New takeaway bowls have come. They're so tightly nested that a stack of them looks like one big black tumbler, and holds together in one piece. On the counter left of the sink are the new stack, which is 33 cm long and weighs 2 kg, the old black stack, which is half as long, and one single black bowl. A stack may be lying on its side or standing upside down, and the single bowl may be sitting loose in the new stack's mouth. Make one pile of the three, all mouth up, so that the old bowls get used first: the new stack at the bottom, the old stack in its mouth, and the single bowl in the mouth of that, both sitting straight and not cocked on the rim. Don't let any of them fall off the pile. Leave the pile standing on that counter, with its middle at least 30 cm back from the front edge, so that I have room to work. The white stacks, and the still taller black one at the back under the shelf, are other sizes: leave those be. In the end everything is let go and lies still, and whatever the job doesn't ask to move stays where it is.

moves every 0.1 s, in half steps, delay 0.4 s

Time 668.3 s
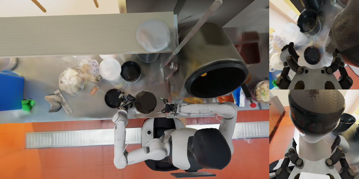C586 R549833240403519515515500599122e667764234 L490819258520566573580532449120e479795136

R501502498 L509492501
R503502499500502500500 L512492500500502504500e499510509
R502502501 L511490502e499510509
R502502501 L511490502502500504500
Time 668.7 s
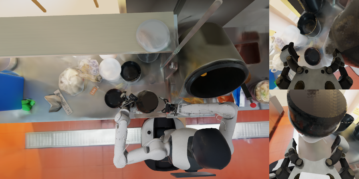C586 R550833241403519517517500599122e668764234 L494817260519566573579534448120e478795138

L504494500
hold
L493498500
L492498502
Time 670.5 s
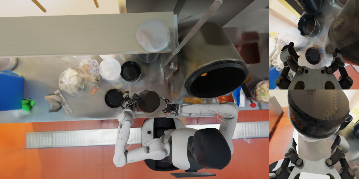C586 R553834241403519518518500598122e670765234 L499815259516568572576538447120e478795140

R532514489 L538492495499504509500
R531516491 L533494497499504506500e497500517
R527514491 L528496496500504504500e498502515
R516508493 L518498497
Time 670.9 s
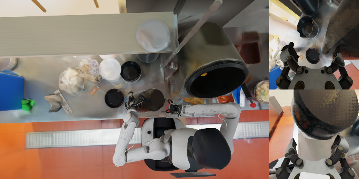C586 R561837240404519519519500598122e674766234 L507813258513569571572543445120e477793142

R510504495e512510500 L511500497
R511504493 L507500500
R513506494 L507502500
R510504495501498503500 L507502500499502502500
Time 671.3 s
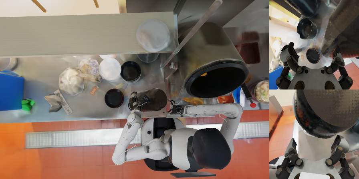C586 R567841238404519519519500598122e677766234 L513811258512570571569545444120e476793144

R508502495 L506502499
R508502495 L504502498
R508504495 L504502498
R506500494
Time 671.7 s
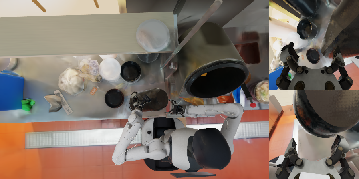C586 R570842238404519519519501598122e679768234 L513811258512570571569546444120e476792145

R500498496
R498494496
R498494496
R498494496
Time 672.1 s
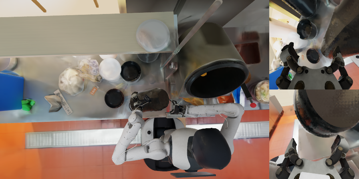C586 R572844238404519518519501598122e680769234 L514811258512570571568546443120e476792145

R498494496
R497494498
R497496498
R498496499
hold
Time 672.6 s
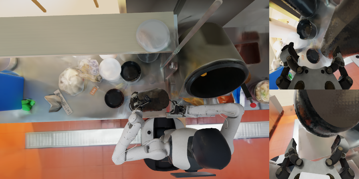C586 R572844237403519518519501598122e680769234 L514811258512570571568546443120e476792145

hold
hold
hold
R491512504507502504500
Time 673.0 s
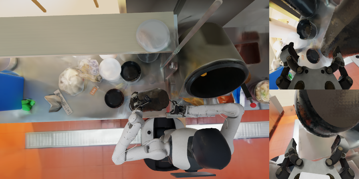C586 R572843237403518518518501598122e680769234 L514811257512570570568546443120e476792145

R485524505512502507500
R481532507510502506500
R479534511510500504500
R478528517510500504500
R477524519508502503500e458520507
R480518518508502503500e459512505
R483516513506500501500
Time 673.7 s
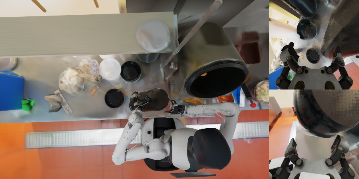C586 R569846240403511521520493598122e677775236 L514811257512570570568546443120e476792145

R488516511504500500500
R494512506
R493510503e474494500
R492508505500500500500e469494500
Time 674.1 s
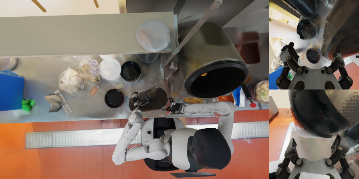C586 R565848244403506523522486597122e671778237 L514811257512570570568546443120e476792145

R491508506
R492508509503500499500
R494508510
R495508504
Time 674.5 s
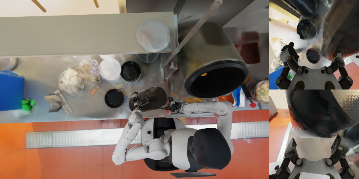C586 R563848247403504524523485596122e668779237 L514811257512570570568546443120e476792145

R497508498e484498499
R498508496e486498500
R499508494
R500508496
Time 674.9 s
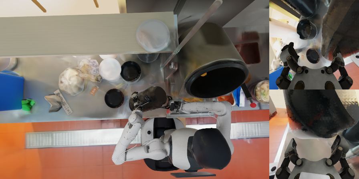C586 R562848249403503524523483596122e665779237 L514811257512570570568546443120e476792145

R500508496
R500508496
R499506497
R499506497
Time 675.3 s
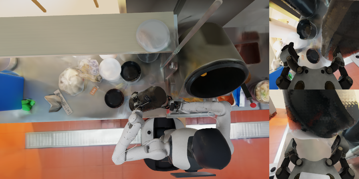C586 R562848249403503524523483596122e664779237 L514811257512570570568546443120e476792145

R499506497 L496494514501514498500
R499506497 L492488528500528496500
R499506497 L485488543503532492500
R499506497 L488492549504532493500
R499506497e478492498 L491502556501530494500
R499506497e473490498 L495506561500532496500
R499506494 L499514566500532496500
R500506496 L505520569500532496500
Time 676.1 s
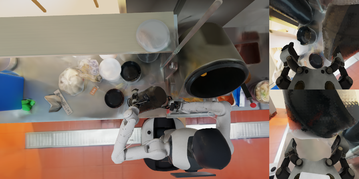C586 R562849249403503524523483596122e663778237 L514810263529568567556545430120e475788149

R499506497 L511530566499530497500
R499504497 L515534563499528497500
R499504497e480492497 L510530544498520499500
R499504497e478492498 L515534540498520499500
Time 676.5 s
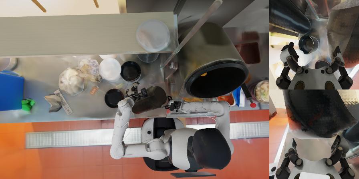C586 R562849249403503524523483596122e661777237 L515810276548565559540544419120e473778161

R498502496 L529536544500526496500
R501502498 L525532536498520499500e534470578
L529532532500522500500e541476577
L538536533501530498500
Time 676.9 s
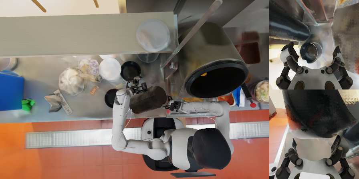C586 R562849249403504524523483596122e659776236 L519815287561562549525544414120e477767178

Re480494497 L529532522498520499500
Re479492496 L530532516498520499500
L543526517503530495500
L556532511503534495500
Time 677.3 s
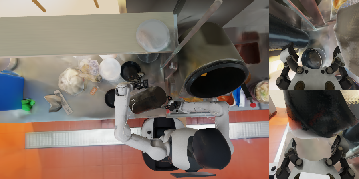C586 R562849249403504524523483596122e658776236 L526820294571560538510545411120e484763193

L552532504500534496500e565524571
L534520491501520498500e534502533
L517514480
R506502499 L519500481499504502500
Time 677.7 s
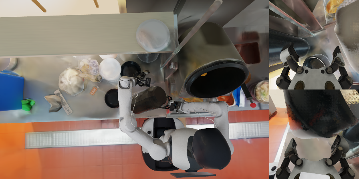C586 R562849249403504524523483596122e656775236 L535826297579557524494546411120e492765207

R509500496497498498500 L531496488500510500500
R515500495493496496500e496478495 L541502488500514500500
R518496494493498496500 L546502486500516500500
R518492494495498497500 L549504481498518499500
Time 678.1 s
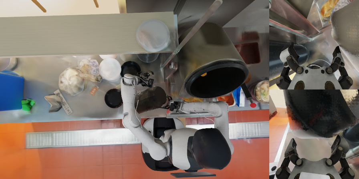C586 R562849249403504523522483596122e656774236 L541829295581556515484546413120e498766213

R518488494493498496500 L550502479500518500500
R518488497494500494500 L551504475498518499500
R517484499495500497500 L553504472498518499500
R511486505 L536502480498512499500
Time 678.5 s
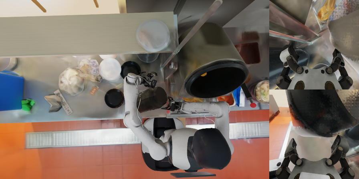C586 R564850246402508520519487597122e656771235 L549829293582556507476546415120e500765215

R510486504500500500500 L529502480498510499500
R510486499498500499500 L529502480500510500500
R512486500497500498500 L530500481500512500500
R509490505 L519498488500508500500
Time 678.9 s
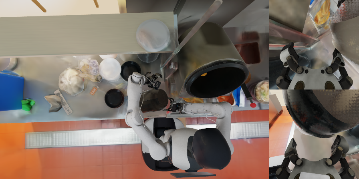C586 R567849243402513517516491598122e658767235 L557830289583556498467546418120e503765217

R507490507 L515498491500506500500
R507490504500502500500 L514498490500506500500
R507490504 L515498491500506500500
R507490504497502501500 L514498490501506498500
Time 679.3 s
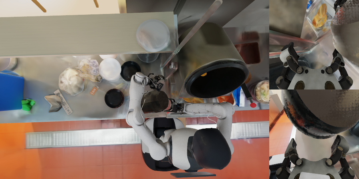C586 R568847241402515515514493599122e658764234 L562831285582556493462546420120e504764217

R505490503 L514498490501506498500
R505490503 L514498490
R505492508500502500500 L510498495500504500500
R504492509 L506496499
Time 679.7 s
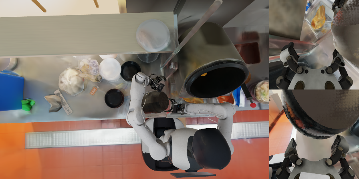C586 R569846240402516514513494599122e659762233 L564831283582556490459546421120e505764218

R503494511
R503496511
R503496511
R503496511
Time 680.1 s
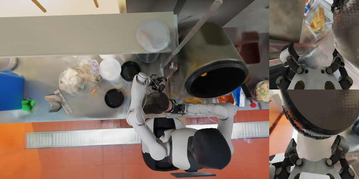C586 R570846239402516513513495599122e659761233 L566831282582556488457546422120e505764218

R502496508
R500496504
hold
hold
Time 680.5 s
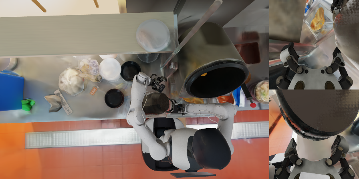C586 R570845239402516514513495599122e659761233 L566831282582556487457546422120e505764218

hold
hold
R507506500 L474514505503498507460
R513512501 L446526511505494515460
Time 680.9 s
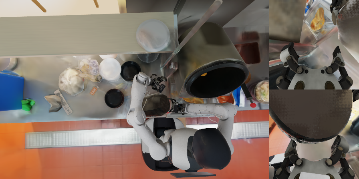C586 R570845240402516515514495599122e659760233 L566831282582556487457546422120e506764218

R515516502 L438528513503492514460
R517522499498500499500 L436520512507494511466
R520526498 L429518508511496512478
R520526498497498498500 L432514507510494511489
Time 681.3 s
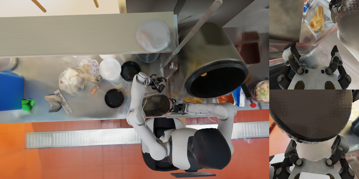C586 R571845240402516515514495599122e660761233 L564832282580558488456546423099e505764218

R519526495 L434508504511496509500
R520528491 L429508501515498509500
R518528490497498498500 L433506498515498507500
R515528491 L433502494516498505500
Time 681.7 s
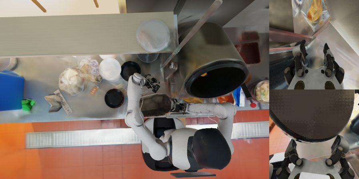C586 R574849241402516515514495599122e660763234 L551837284575566495454546424057e502764215

R514528490498498496500 L431498490518500504500
R514526490 L435498491517498503500
R512526489e511520505 L436496486518500502500
R513528487497498498500e511522505 L432494481522502502500
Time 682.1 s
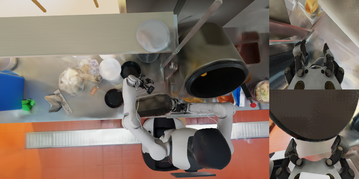C586 R578853241402517514513496599122e661766235 L538838285571570503452551429056e497763211

R512526489 L436494482521500501500
R511526490498498496500 L441494478520500498500
R510530487 L438494471523502498500
R507526488 L448496475520500498500
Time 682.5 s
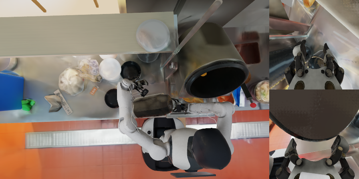C586 R581858239403519513512496599122e662769236 L525838283570571512450560437056e490762203

R506526483497498498500 L452496468521502497500
R506528483498496496500 L450494460525504494500
R504524486 L457498466518500494500
R503526488499498497500 L465500462519502493500
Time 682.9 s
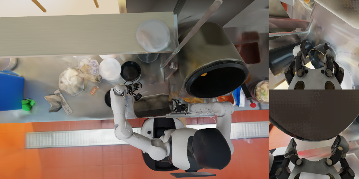C586 R583864238403522512512497599122e663773236 L512837278570568522449569448056e483763193

R504530486498498496500 L465500450524506491500
R502524485 L470504458517502492500
R500524488 L482506453515500491500
R498524492498498499500 L485508441519504488500
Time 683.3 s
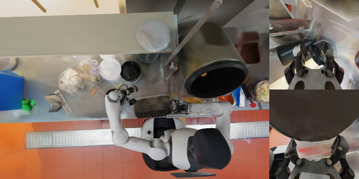C586 R585869237404524511511498599122e662776237 L504836272573562530450578461056e478767182

R501524491 L484512443517502487500
R498526492498498496500 L494516445515500488500
R497528493 L503520438516502486500
R497526493499498497500 L504518441513502487500
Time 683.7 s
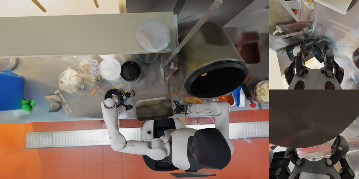C586 R586874235404527510510499599122e661780237 L498836262577553535454585475056e474773171

R497528493498498496500 L510522443509500489500
R494526494 L516524444507500488500
R493524493498500496500 L518522448507500488500
R495514492 L510514469504500493500
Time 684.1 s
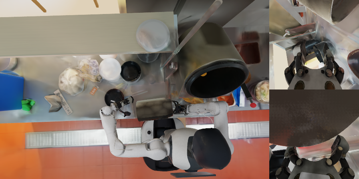C586 R586880234405529509509499600122e660784237 L497840250582542539460591485056e473781158

R494506494 L511512474501500494500
R496504495e480504497 L513512475501500494500
R496504495e480504497 L512516472501500494500
R496504495 L511512479
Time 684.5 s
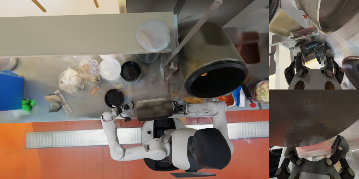C586 R586885234406533509509500600122e659787237 L499844240584534541467594490056e474788149

R495502497 L509510482500500496500
R496500495 L508508486
R496500495 L508508486502500497500e498490499
R496500495 L508508486e498488499
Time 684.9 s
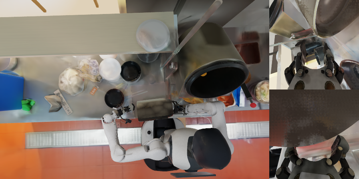C586 R585886234406533509509500600122e657787237 L501847235586531541470595492056e475790145

R495500497 L508508486499500497500
R495500497500498500500 L506504490
R498500496 L503502495
R498498496
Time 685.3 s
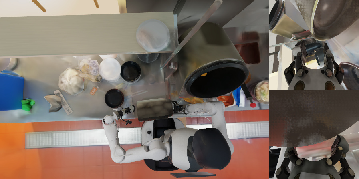C586 R585887233406533509509500600122e656788236 L502848232586529542471596493056e476790143

hold
hold
hold
hold
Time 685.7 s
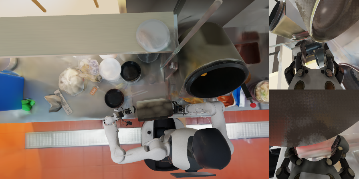C586 R585887233406533508508500600122e656788236 L503849231586528542472596493056e476790142

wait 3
L510500473513498494500
L518502445526496488500
L520508430527492486500
L522506431527492486500
L529504445523494489500
L536504461518494490500
L541502488510498495500
L538502503e522526480
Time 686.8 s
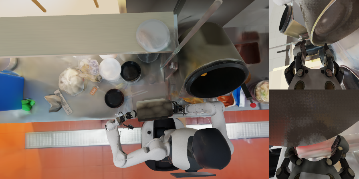C586 R585887233406533508508500600122e656788236 L506849220587513548479597510056e481795132

L531498510e519526484
L515496509
L512496507
L516498505
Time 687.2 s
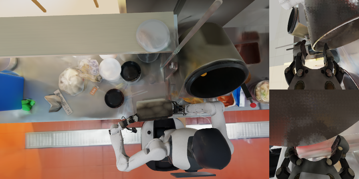C586 R585887233406533508508500600122e656788236 L513850214586504552484597519056e486800124

L516500505
L514500504e512516491
L514500504e515518491
L513498506
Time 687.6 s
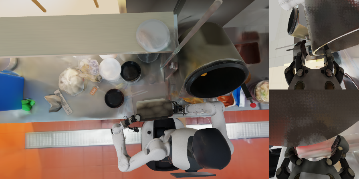C586 R585887233406533508508500600122e656788236 L517849216586503552484597520056e489803122

L512498507
L508500503
hold
hold
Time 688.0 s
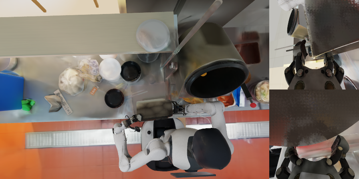C586 R585887233406533508508500600122e656788236 L520850217586503552484597520056e490805121

hold
L500502500499500502460
L500500500499500502460
L498500499500500500460
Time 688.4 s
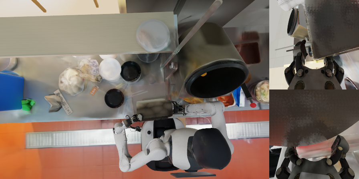C586 R585887233406533508508500600122e656788236 L522849217586503552484597520056e491806121

L498500499500500500476
L499498502500500500482
L499500502500500500482
L499500502500500500482
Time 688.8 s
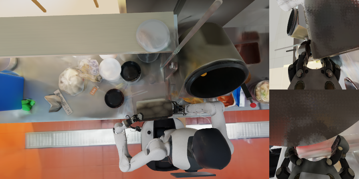C586 R585887233406533508508500600122e656788236 L522850217586504552484597520022e491806121

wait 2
R512502503
R525504506
R539510505
R549514509 L499502497499500502487
R558518505 L500496512497510508492
R563518504496502495500 L497486528493516515492e471488536
